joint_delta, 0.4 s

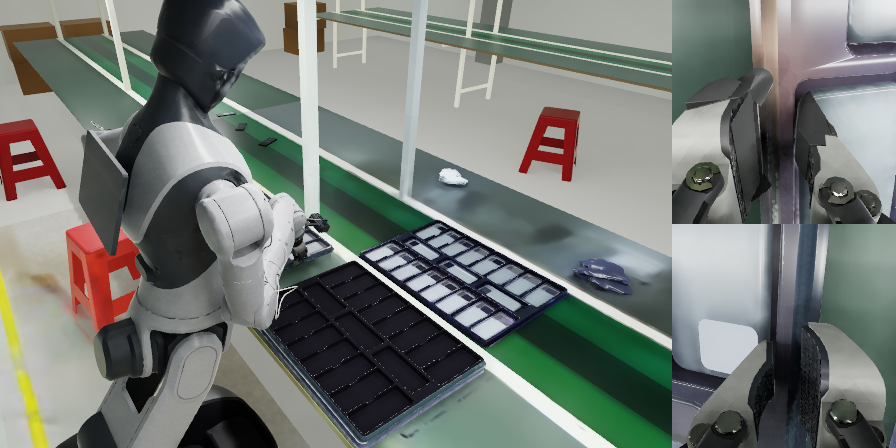R joints -75 -100 48 -96 -87 41 80, 342 99 65, 31 29 -90, 6 -96 -29, 12. L joints 124 -30 -123 -69 15 -41 -55, 223 645 70, 34 -20 -92, -1 -98 20, 10. Camera -329 -1028 957, 51 70 -50, 81 -59 0

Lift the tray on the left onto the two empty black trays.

R500501499495500500499488 L502500497500501501501490
